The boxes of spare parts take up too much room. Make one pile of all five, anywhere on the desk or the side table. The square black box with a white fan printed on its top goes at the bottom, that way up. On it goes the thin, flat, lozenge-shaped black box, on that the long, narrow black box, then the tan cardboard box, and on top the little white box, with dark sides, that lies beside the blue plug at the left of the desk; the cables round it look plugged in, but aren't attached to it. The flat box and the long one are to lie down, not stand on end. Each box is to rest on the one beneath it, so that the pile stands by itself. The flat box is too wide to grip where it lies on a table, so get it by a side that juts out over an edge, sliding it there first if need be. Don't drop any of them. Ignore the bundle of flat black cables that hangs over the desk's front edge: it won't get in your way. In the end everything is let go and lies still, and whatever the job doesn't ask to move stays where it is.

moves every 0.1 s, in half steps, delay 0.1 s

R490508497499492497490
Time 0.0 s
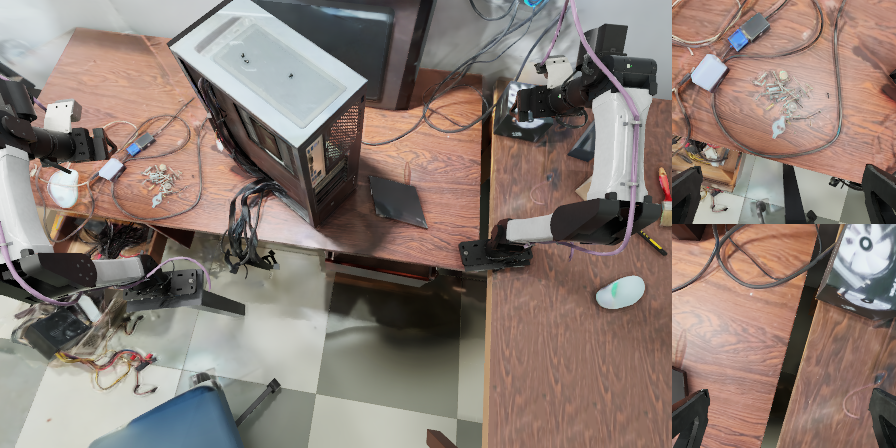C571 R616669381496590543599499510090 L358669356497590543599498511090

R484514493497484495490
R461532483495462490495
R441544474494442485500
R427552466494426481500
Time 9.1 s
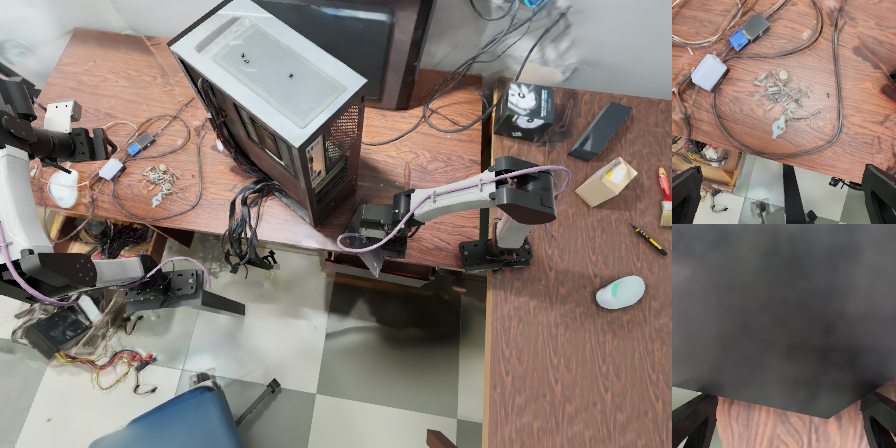C571 R539740320502600500513499599080 L358669356497590543599498511090

R521414500518476510500
R505386497531460514500
R490394492542446514500
R478406495549444516500
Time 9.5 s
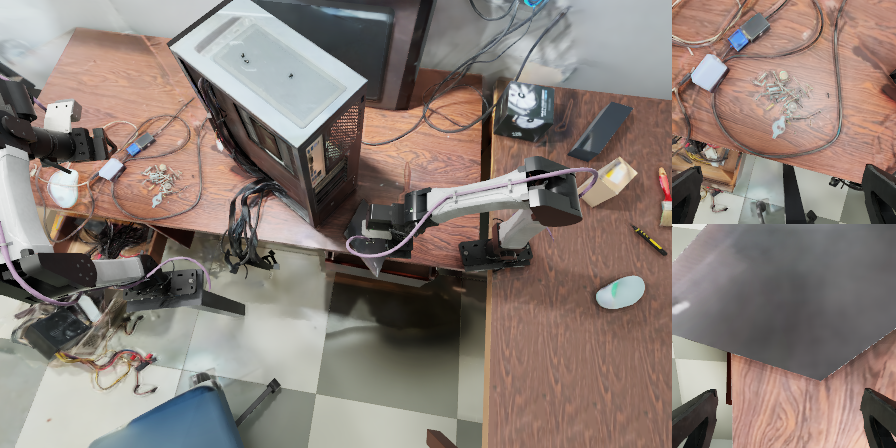C571 R537728318492599507501493600080 L358669356497590543599498511090

R476436496555444518500
R473454498557446519500
R466466493560448524500
R461478490560450528500
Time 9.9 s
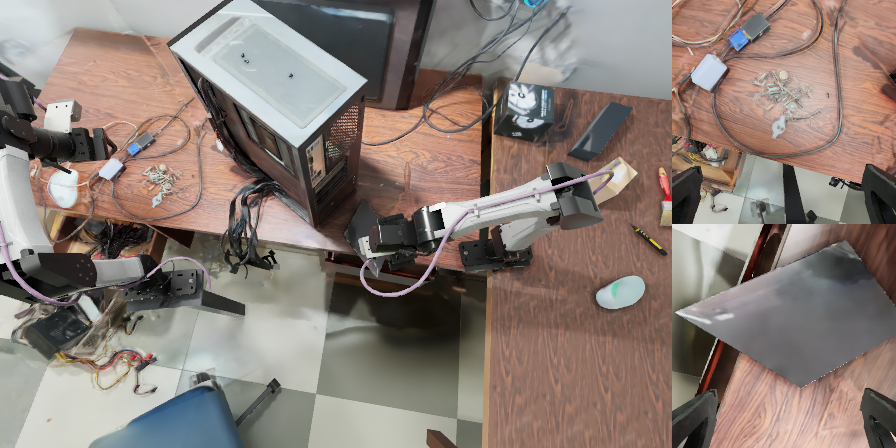C571 R531719312476594524473470592080 L358669356497590543599498511090

R462482481563452533500
R456480475563452539500
R456474467563456546500
R455470458562460550500
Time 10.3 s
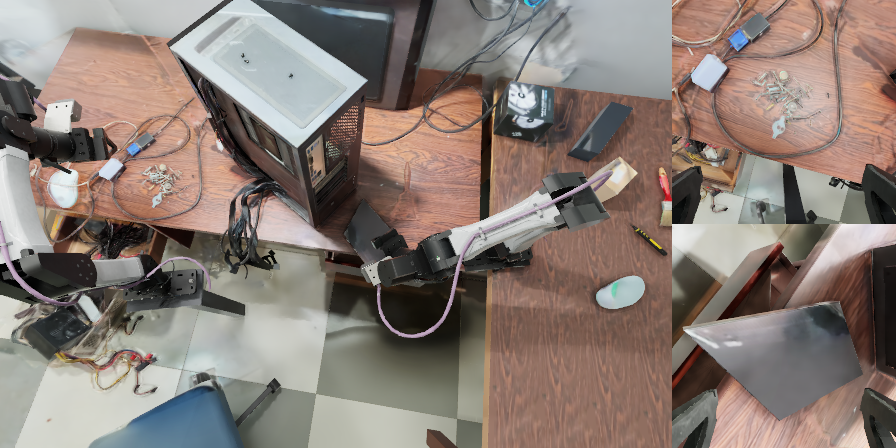C571 R527721305456582537454444568080 L358669356497590543599498511090

R464470448560464555500
R471474442561468558500
R491490436560476560500
R505494432557482563500
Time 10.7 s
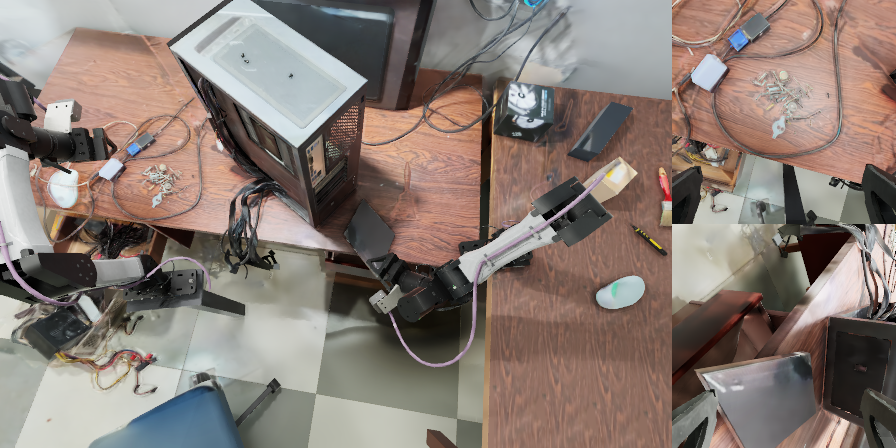C571 R523722292430558541454419536080 L358669356497590543599498511090

R520490439547490562500
R529484450536498562500
R524470472523508554500
R522466490510512545500
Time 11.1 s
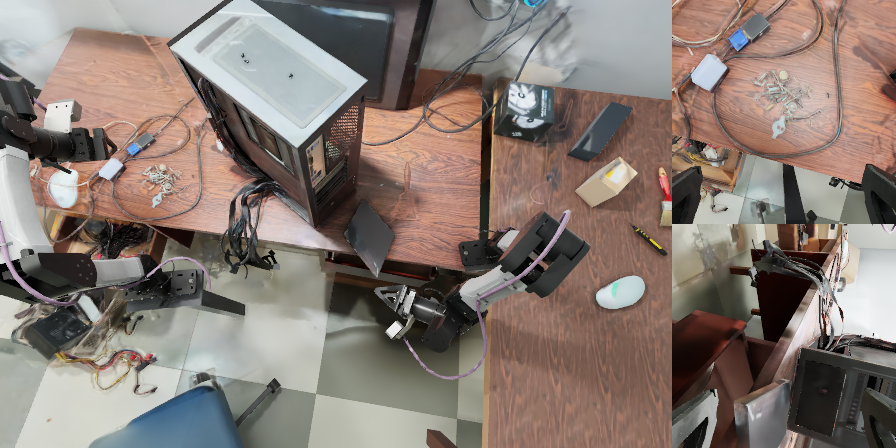C571 R528729279413531539469405506080 L358669356497590543599498511090

R512460508502516532500
R508466520499516523500
R507476523502514513500
R508484521503510509500
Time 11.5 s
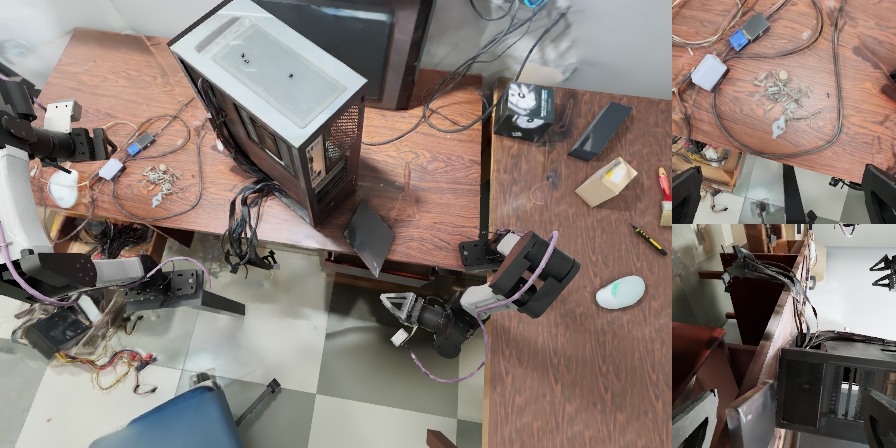C571 R528725276410518541483402505080 L358669356497590543599498511090

R508490520504508506500
R510492520504508506500
R509496518503508503500
R505498512
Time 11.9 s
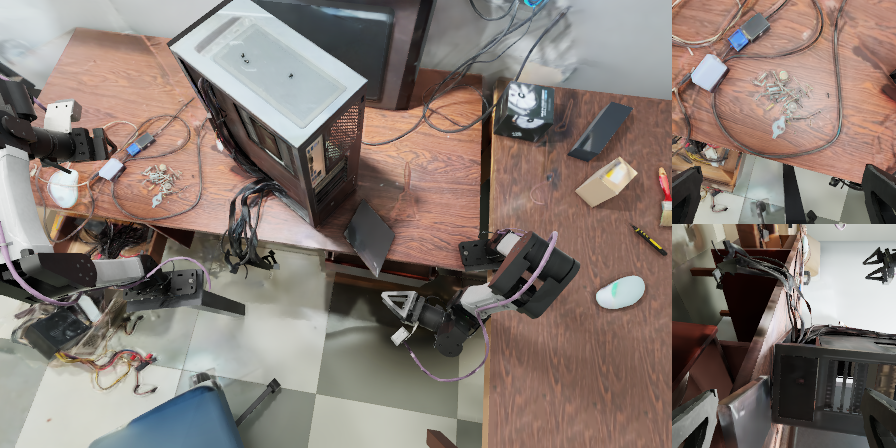C571 R529724278411515543486401504080 L358669356497590543599498511090

R502500507
R501502503
hold
hold
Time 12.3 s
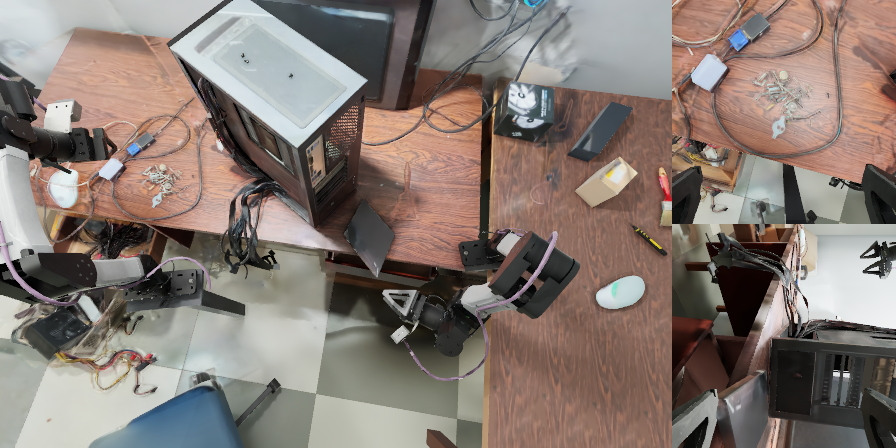C571 R529723279412513545487401504080 L358669356497590543599498511090

hold
R498518508
R496532513501504498500
R493568529501508498500
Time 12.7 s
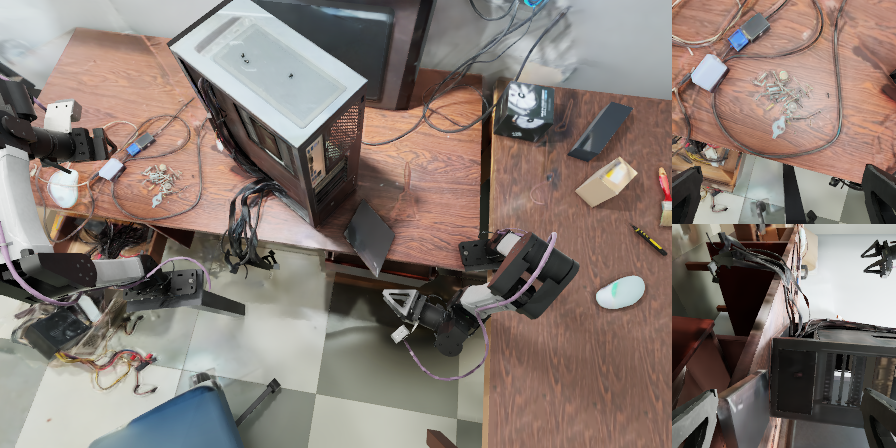C571 R530725279412514545486401503080 L358669356497590543599498511090

R486594544497514501500
R480584556494520504500
R473556556489522509500
R469510549484522516500
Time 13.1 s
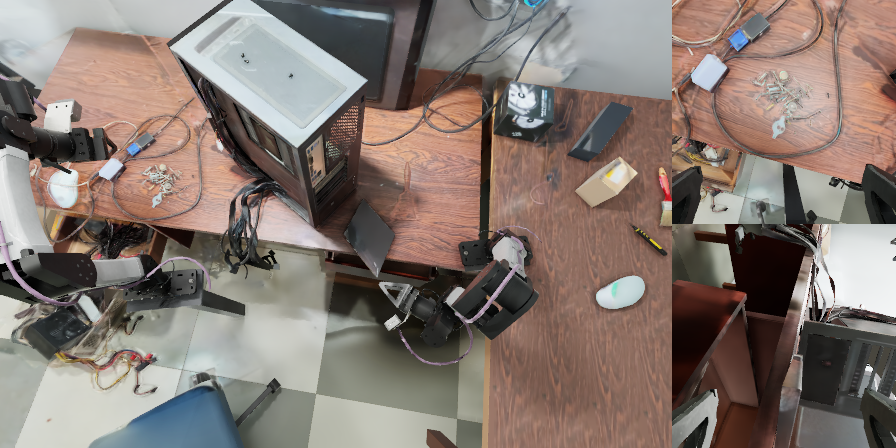C571 R530741288417516553480402498080 L358669356497590543599498511090

R470494547484520516500
R478492549490520511500
R481494553493520508500
R485496548496516507500
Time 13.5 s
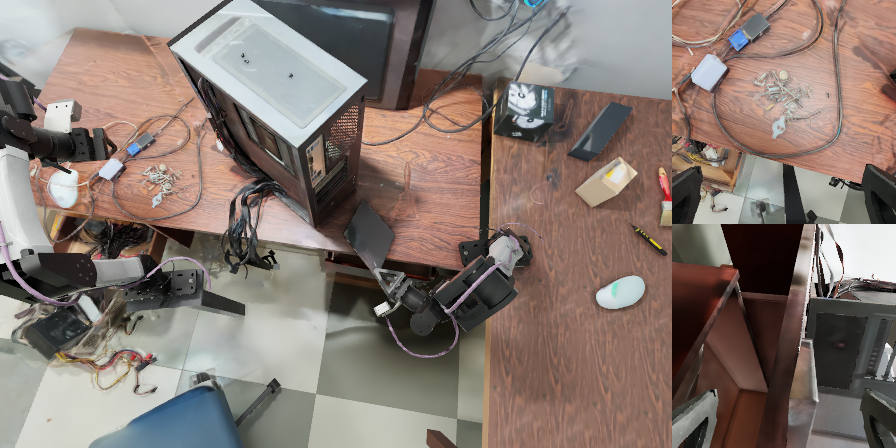C571 R527742298423515562485401504080 L358669356497590543599498511090

R487496540496514505500
R489496526496510505500
R491496516497506503500
R492496506
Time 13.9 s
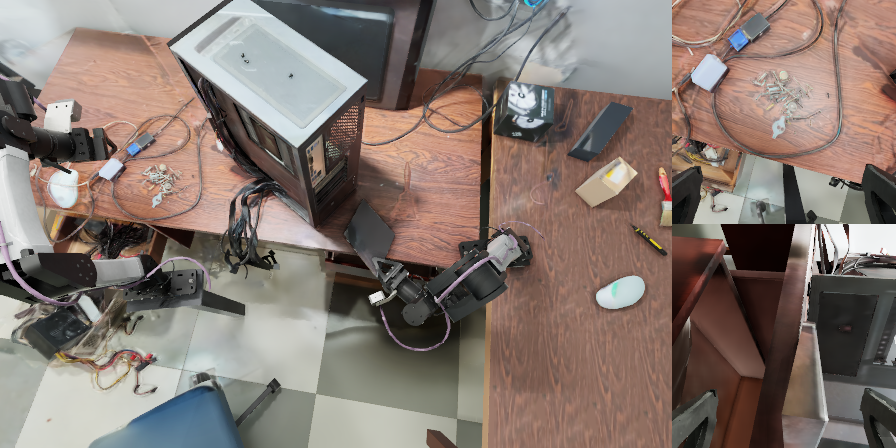C571 R526742304428514568487401506080 L358669356497590543599498511090

R491496501
R492494499
R492494499
R492496499
R492496499
R492496498
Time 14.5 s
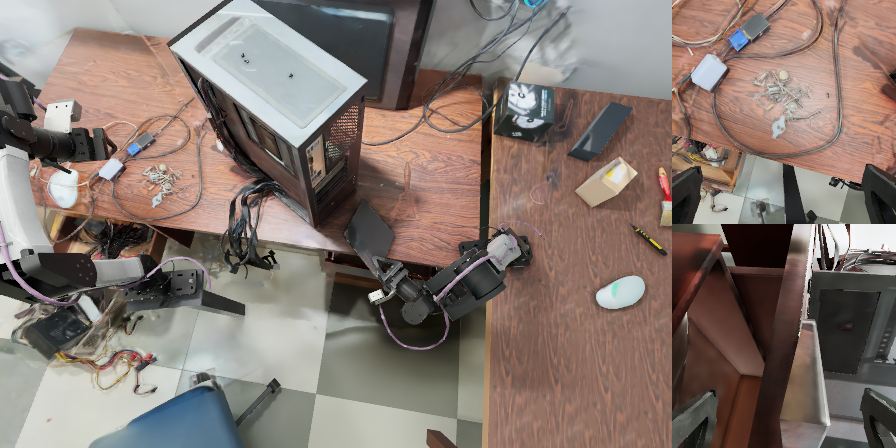C571 R525742305429514569487401507080 L358669356497590543599498511090

R493496496
R495496496
R497496497
R496496499
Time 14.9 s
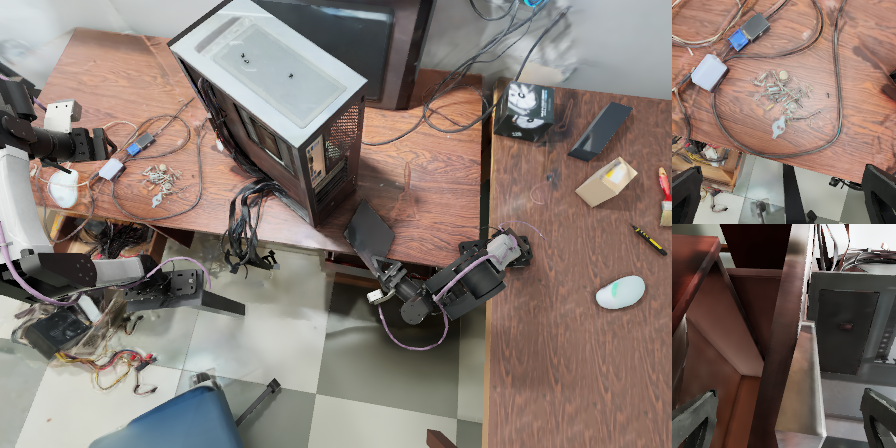C571 R525742305429514569488401507080 L358669356497590543599498511090

R497496497
R498498499
R499498497
R499498497
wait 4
R498492499500500500460 L500500500500500500486
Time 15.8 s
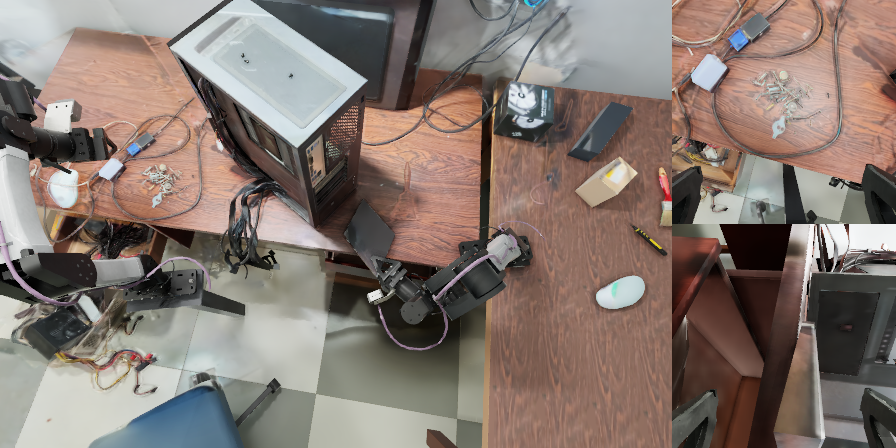C571 R525742305429514569488401508080 L358669356497590543599498511090

R500488500500500500460 L500500500500500500486
R500486500500500500460 L500500500500500500492
R503492503503500497466
R507500504504500493475
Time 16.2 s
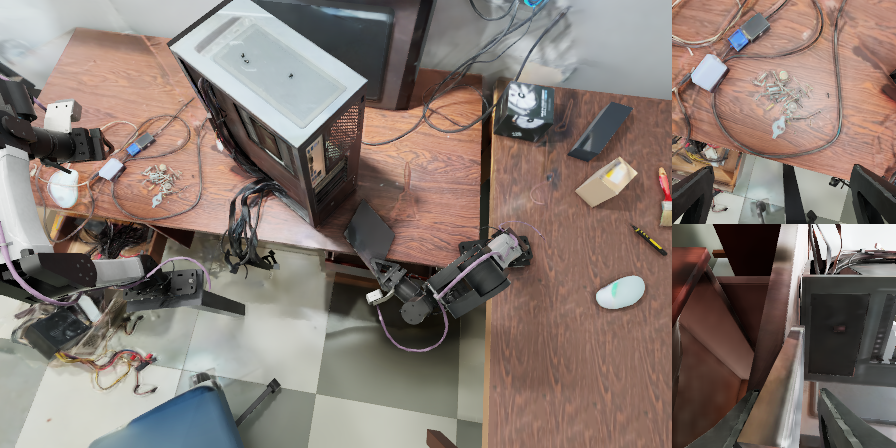C571 R524739304428513568491401510024 L358669356497590543599498511076

R508502507506500494492
R509506505
R509508505
R509500505
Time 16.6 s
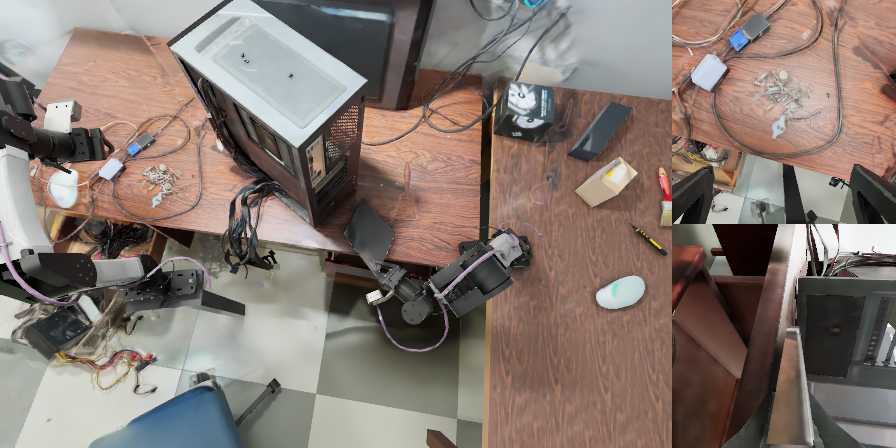C571 R523738304428513569489401507011 L358669356497590543599498511076

R509492505501500498504
R508466507
R506442506
R510416520501506498500
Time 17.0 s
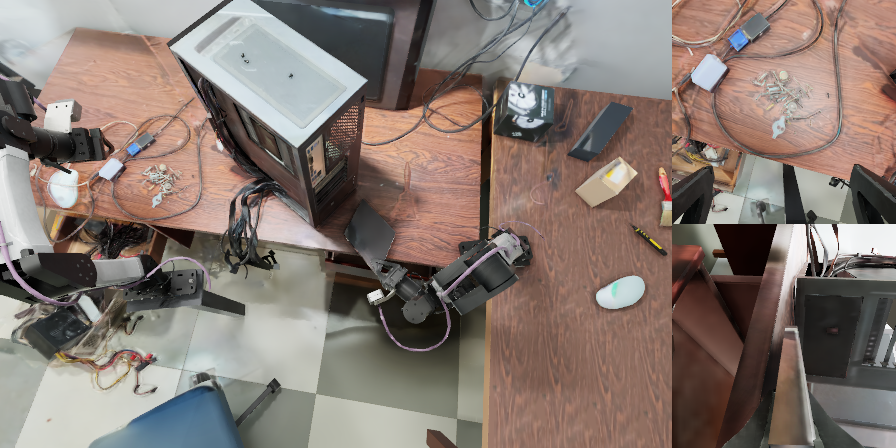C571 R524735304428514567489401508011 L358669356497590543599498511076

R518406535503512497500
R542412579506522494500
R562426615510532489500
R578442641511540485500
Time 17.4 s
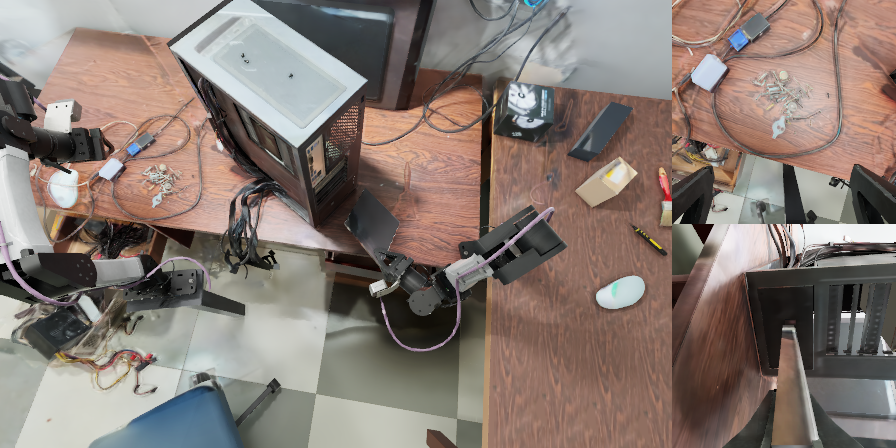C571 R525718310430513570495401513010 L358669356497590543599498511076

R583446645511546485500
R581454644509550486500
R581462646509554484500
R586476650507560484500
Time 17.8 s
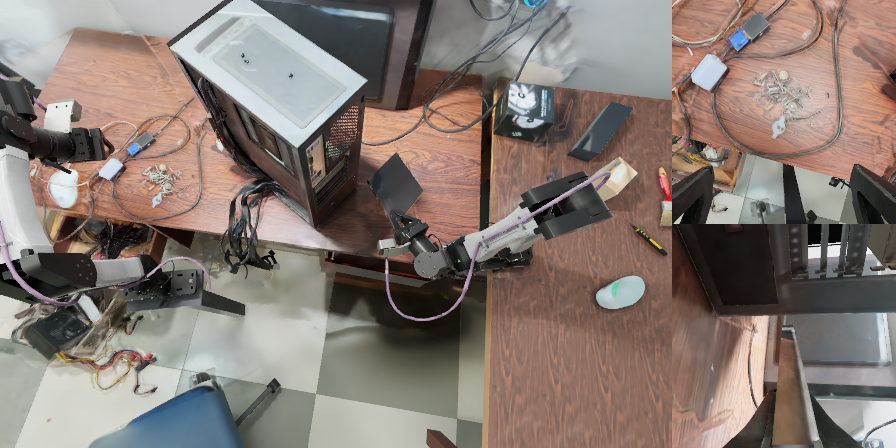C571 R536706334450513586499401514010 L358669356497590543599498511076

R589484647508560482500
R596484638506560483500 L492510506500504500500
R598480631505560485500 L484520510502508501500
R605476623504560489500 L467548525504518499500
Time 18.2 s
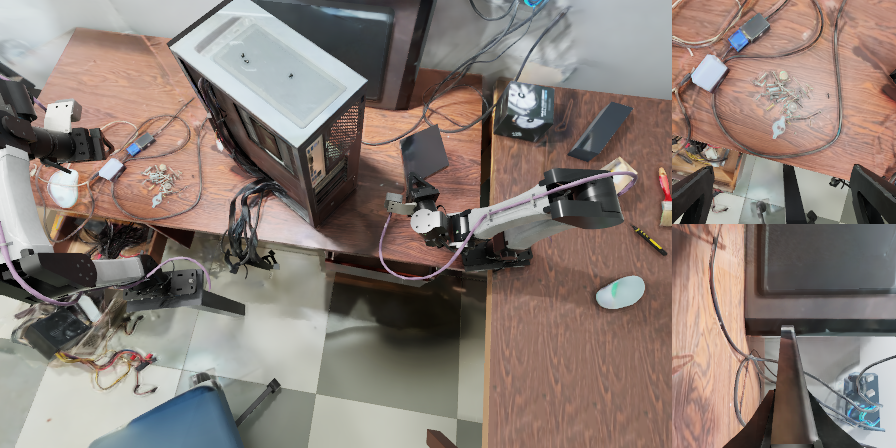C571 R551703359483513598500401513010 L358669356497590543599498511076

R606474621505560491500 L450570538506526500500
R607472617506560494500 L437584551509534499500
R606470614508560496500 L435586563513540500500
R606478612508558496500 L434586567516544501500
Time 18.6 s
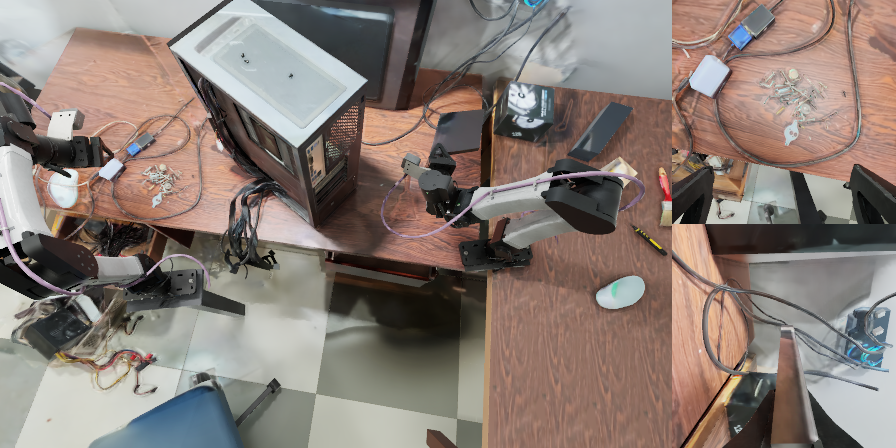C571 R571701379519512597501401512010 L349682359502591542600496503076

R607482611509556497500 L435582569520546502500
R612486608509554497500 L434582567520548502500
R615486605512552495500 L434582567520548502500
R617488605512550495500 L435584565520548502500
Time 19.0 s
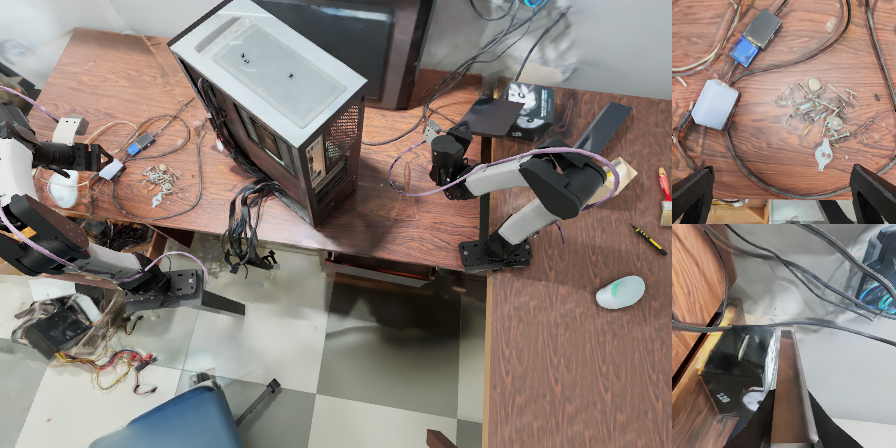C571 R592701397551510585501401511010 L338697368511589544599495486076

R616492607514548496500 L435584563521546500500
R610496609512544495500 L435578563521546500500
R605502610513540494500 L433568564522544503500
R587504600510530495500 L441554559522540503500
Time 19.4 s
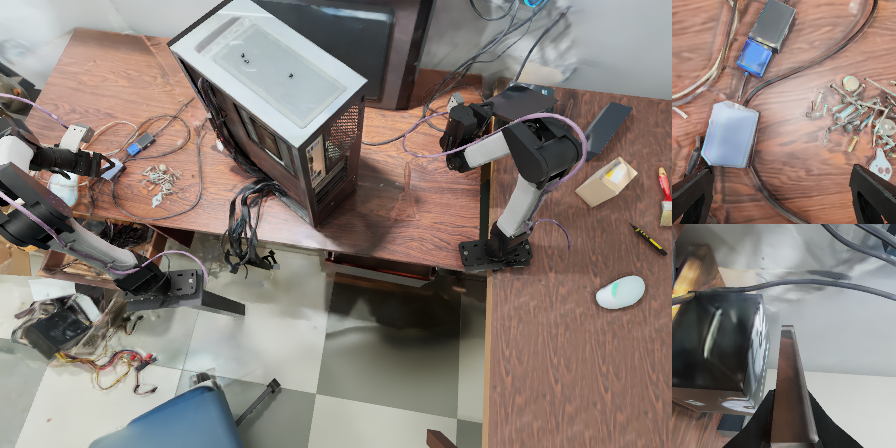C571 R613703414574505567501400506010 L327714375521587544594494467076

R573508587508524494500 L453546548520536502500
R547504562504514495500 L470530534517528499500
R528502545504508495500 L482518524513520498500
R511502525 L493506515509514497500
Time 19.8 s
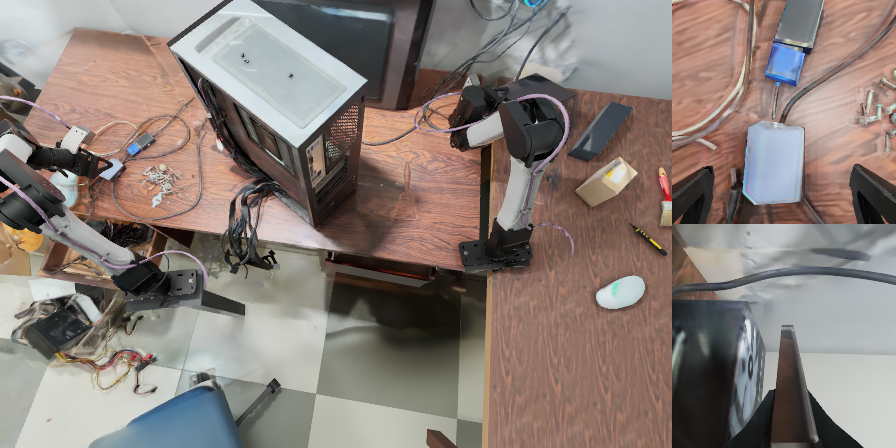C571 R626704426583502556500400503010 L319723382525585546588499453076

R501502515 L499498508508508496500
R498500512 L501498504506506494500
R499500510 L503498503504504493500
R499502510 L503498503504504493500
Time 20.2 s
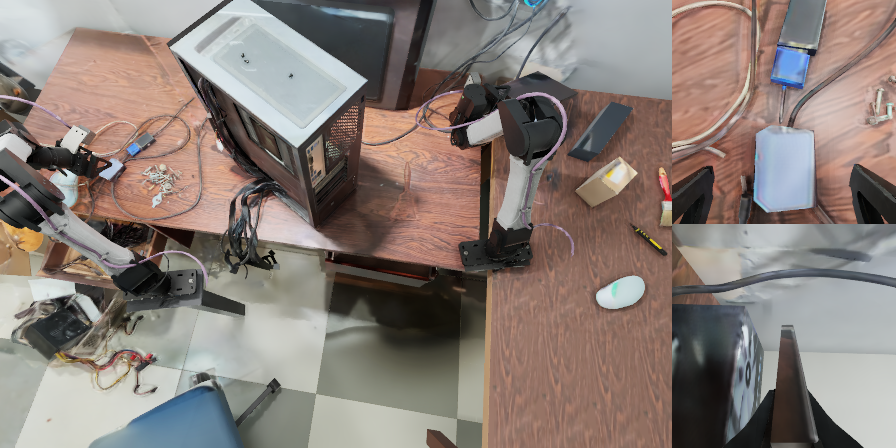C571 R627704428583501555499400503010 L318723383526584547587501450076

R499502508 L503500503502502492500
R501502504 L502500501502502492500
L503502499500500494500
L505502497
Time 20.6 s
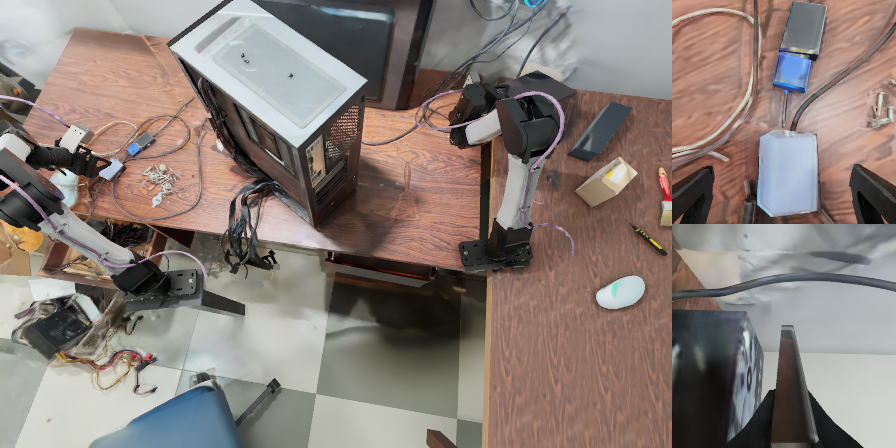C571 R627705429583500555498400503010 L318723384528583548586500449076

L505500497
hold
hold
hold
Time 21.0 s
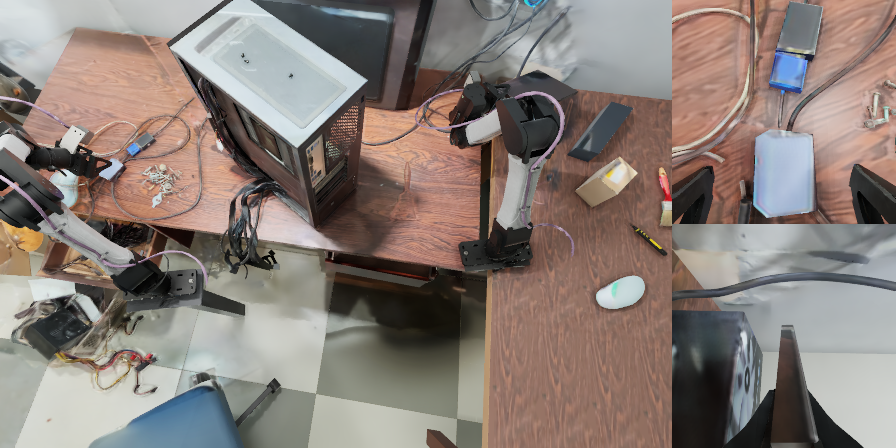C571 R627704429583500555498400502010 L318723383529583548586499449076

hold
R502516501 L498516499
R506530500 L496534499500496500500
R506538500 L497568497
R505536497 L497598495498494499500
R503524499 L497592495
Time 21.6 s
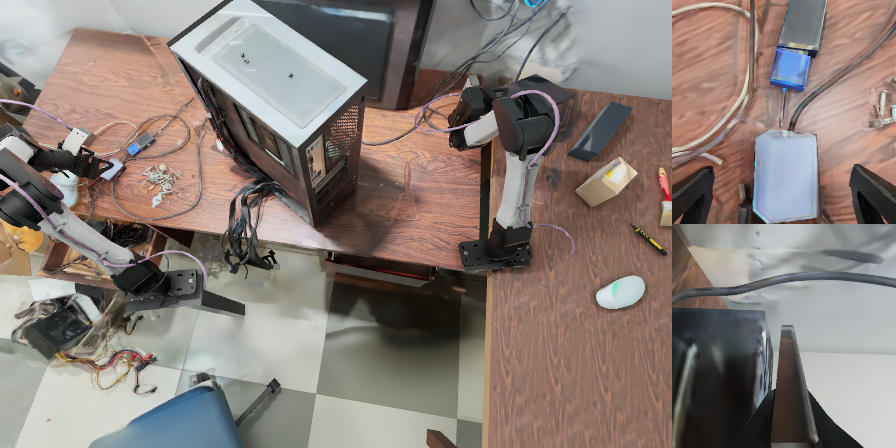C571 R628709429584500555498400504010 L318728383529583548586499449076

R501516498 L492570499
R501510498 L488536505503496505500
R499508497 L488520505503496505500
R501506498 L492516499
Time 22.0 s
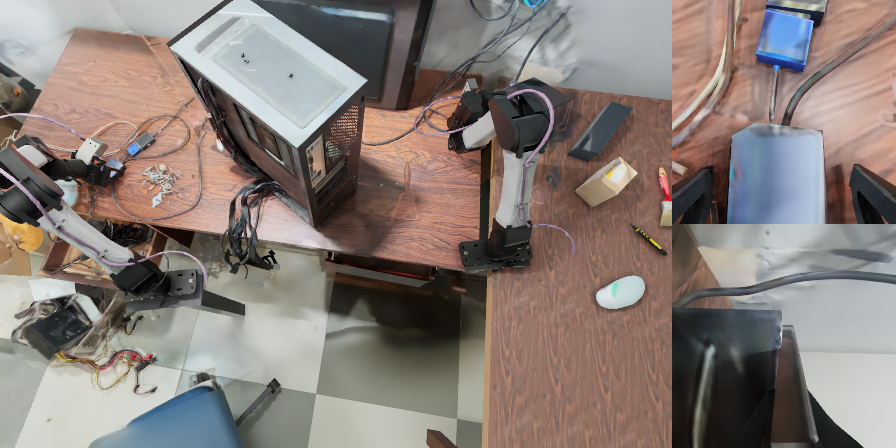C571 R628712429584500555498400503010 L318737383529583548586499450076

R501506498 L497518495
R500504500 L500518494
R498504499 L501518492
R501504498 L501518490497496497500
R500504500 L501518490497496497500
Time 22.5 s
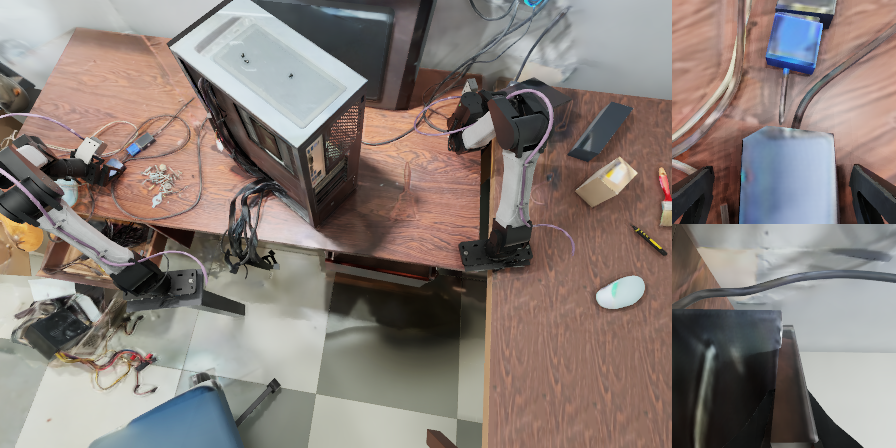C571 R628712429584500555498400502010 L318738384528582549586500450076

R500504500 L501514492
R498504499 L499508496
R498504499
R501504498
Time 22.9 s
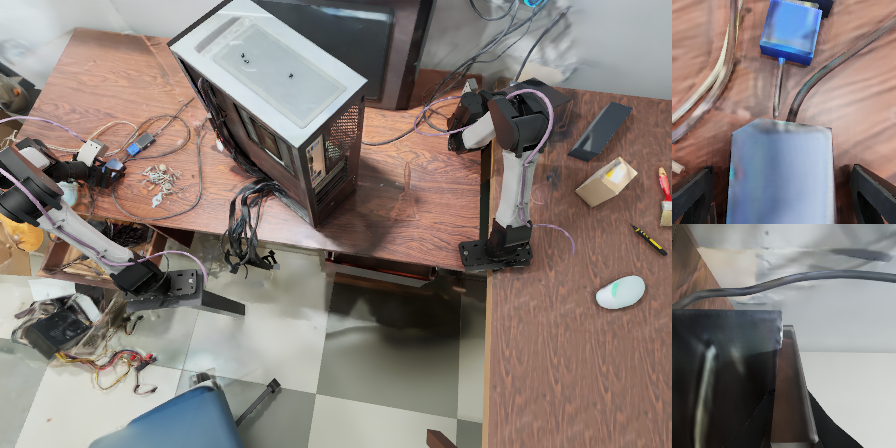C571 R628712429584500555498400502010 L318740383529583548587498451076

R498504499
hold
hold
R501504498498500499540 L500500500499500502460
R500504500498500499540 L498500499499500502460
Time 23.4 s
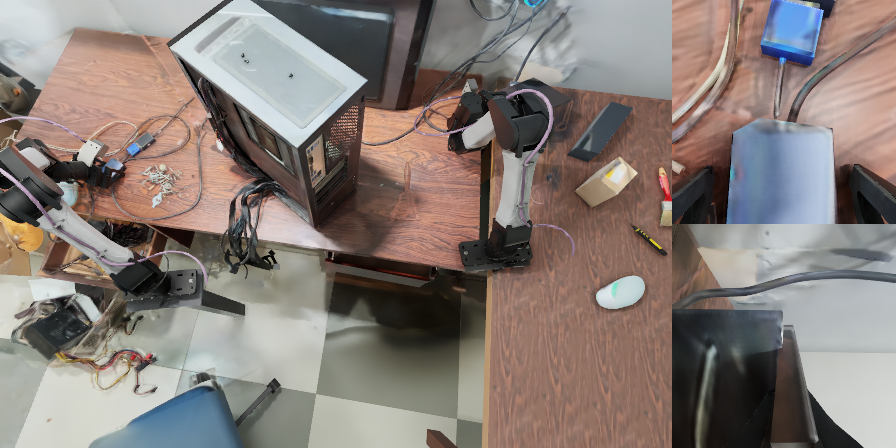C571 R628712429584500555498400502018 L318740383529583548587498451067

R501504498498500499540 L498498499499500502460
R501504498498500499540 L498498499499500502460
R501504498498500499532 L498498499499500502460
R501504498498502499513 L498498499499500502460
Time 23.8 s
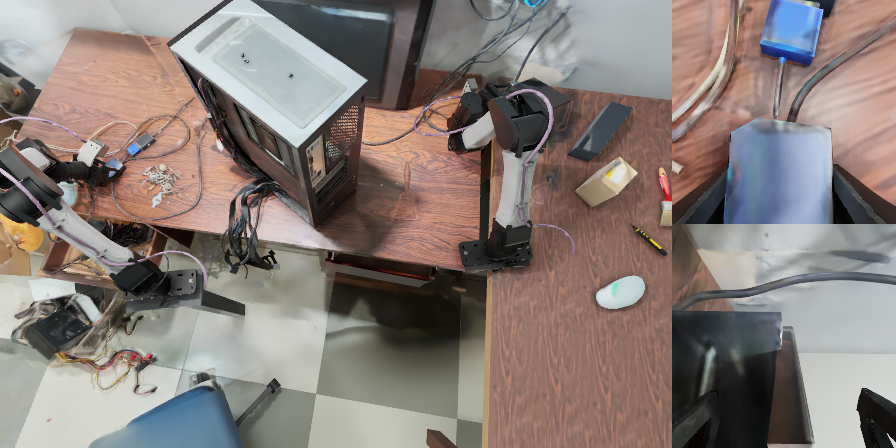C571 R628712429583499555498400502083 L318740383529583548587498451053

R501504496
R501504498
hold
R496500499500500500500
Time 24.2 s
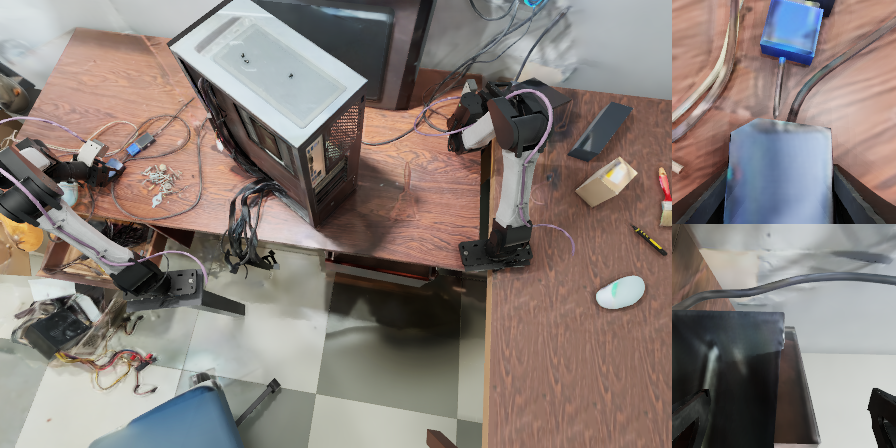C571 R628713429583500555498400502089 L318740383529583548587498451053

R492498499
R480494502500496500500
R472492503500494500500
R454488504500490500500 L497484501
R444484505500486500500 L497470501
R436478504500484500500 L502430501
R432472503500484500500 L506392502
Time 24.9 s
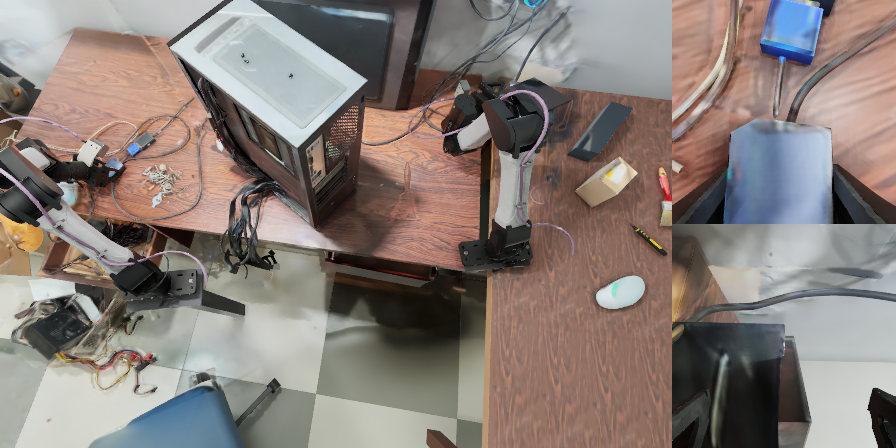C571 R621713429580500560498400503089 L318740382529583548587498451053

R432460497499482502500 L542364505499504502490
R433448493501482503500 L577352508497506501490
R453414476501478509500 L628382495489508501490
R472390464501474515500 L664416486484510499490
